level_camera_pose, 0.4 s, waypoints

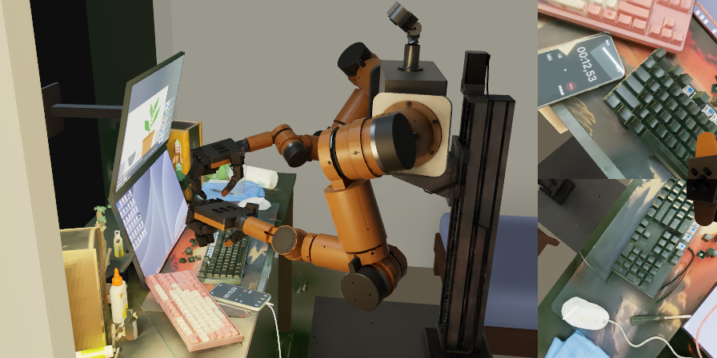R -176 725 1843, 10 98 -17, 96 -14 -22, 56, tips -95 -73 150, -109 -130 150, -83 -147 148, -37 -90 42, -19 -109 34. L -154 792 1624, -9 98 17, -99 -10 9, 40, tips -96 76 147, -97 117 150, -73 133 147, -37 91 43, -18 109 35. Camera 873, 0 34 94, 100 0 0
R456681711510598483596486478056t500500500i500500500m500500500r500500500l500500500 L461698656491598517401490509040t500500500i500500500m500500500r500500500l500500500

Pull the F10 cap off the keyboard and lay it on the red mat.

done
